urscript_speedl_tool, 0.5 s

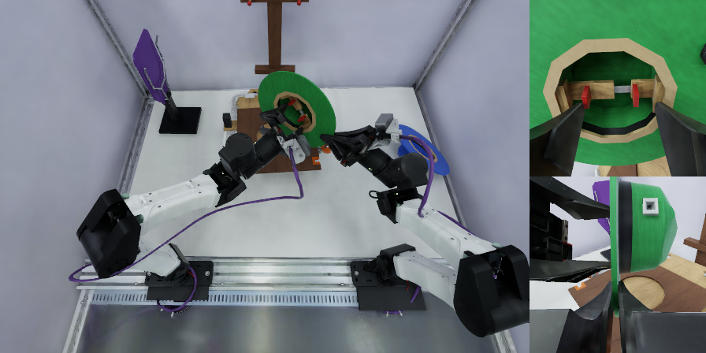R 137 546 404, -76 -31 57, 57 7 82, 4. L 52 531 448, 75 -15 65, 52 75 -42, 73. Camera 842, -3 88 47, 100 4 0

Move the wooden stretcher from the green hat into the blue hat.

speedl(in_tool([0.000, 0.002, 0.000, 0.00, 0.00, 0.00]), a=5) # right
rq_move(255) # right
speedl(in_tool([0.001, 0.000, 0.000, 0.00, 0.00, -0.01]), a=5) # left
rq_move(36) # left
